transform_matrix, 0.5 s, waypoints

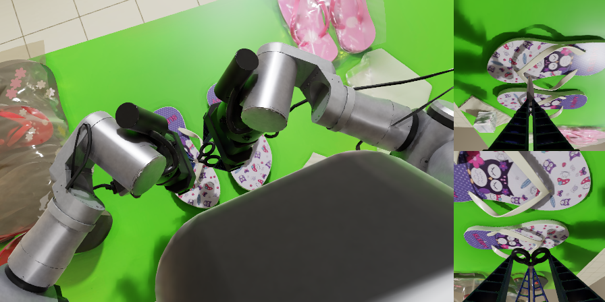R 305 -38 106, 0 31 -95, -100 0 0, 53. L 305 11 108, 0 -25 -97, 100 0 0, 7. Camera 135 5 939, 19 -8 -98, -41 -91 0
right matrix: 0.005 -1.000 -0.002 0.305 -0.951 -0.005 0.309 -0.038 -0.309 0.000 -0.951 0.106; gripper: 0.053
left matrix: -0.001 1.000 -0.003 0.305 0.968 0.000 -0.253 0.011 -0.253 -0.003 -0.968 0.108; gripper: 0.007

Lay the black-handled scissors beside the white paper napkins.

right matrix: 0.004 -1.000 -0.002 0.305 -0.951 -0.005 0.308 -0.039 -0.308 0.000 -0.951 0.105; gripper: 0.012
left matrix: 0.000 1.000 -0.003 0.304 0.967 0.000 -0.253 0.010 -0.253 -0.003 -0.967 0.108; gripper: 0.050
